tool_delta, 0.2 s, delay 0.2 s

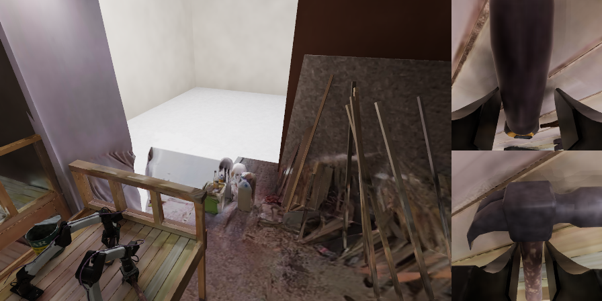R -567 1354 887, -1 100 1, 76 0 65, 29. L -811 1346 1160, 1 100 0, 95 -1 31, 64. Camera 1363, 0 45 89, 100 0 0

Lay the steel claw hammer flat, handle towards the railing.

R507487417500497489471 L497494466497501501501
